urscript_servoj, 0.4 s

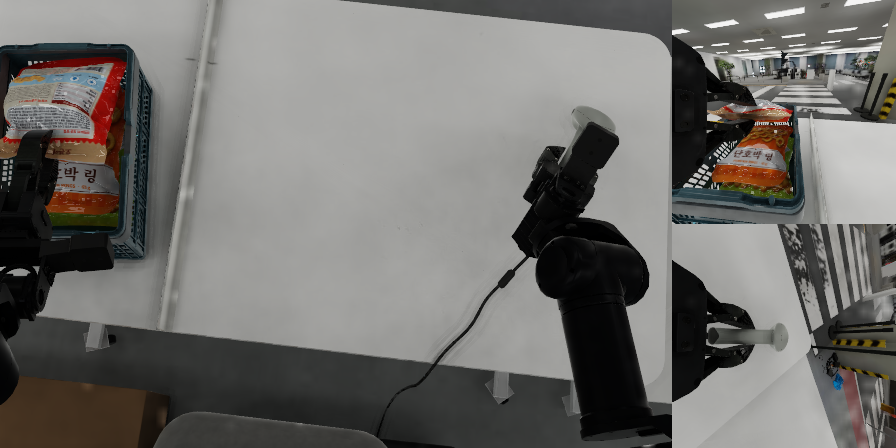R joints -25 -25 22 -70 -62 29 -44, 593 -362 72, 59 -31 -74, -46 -89 0, 32. L joints 6 65 -28 -116 -24 40 3, 511 396 212, 90 9 -42, -42 -3 -91, 26. Camera 154 -35 1293, 25 2 -97, 8 -100 0
servoj([-0.4309, -0.4310, 0.3791, -1.2283, -1.0907, 0.5127, -0.7599]) # right
rq_move(168) # right
servoj([0.1081, 1.1428, -0.4910, -2.0290, -0.4240, 0.7031, 0.0510]) # left
rq_move(186) # left

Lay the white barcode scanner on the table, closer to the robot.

servoj([-0.4227, -0.4384, 0.3728, -1.2469, -1.0969, 0.5179, -0.7668]) # right
rq_move(255) # right
servoj([0.2764, 1.2142, -0.3780, -2.1722, -0.3810, 0.7691, 0.1933]) # left
rq_move(255) # left
